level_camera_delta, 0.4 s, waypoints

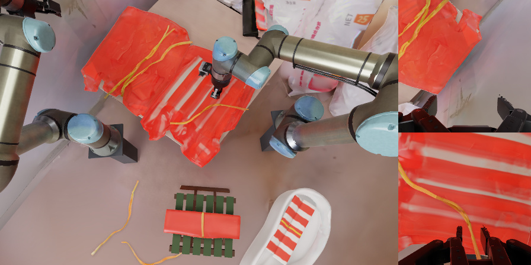R 79 928 451, 0 100 0, 42 0 91, 30. L -552 685 644, -4 88 46, -99 1 -10, 87. Camera 1514, -1 96 28, 100 1 0

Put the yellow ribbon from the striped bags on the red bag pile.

R558534487500470500501
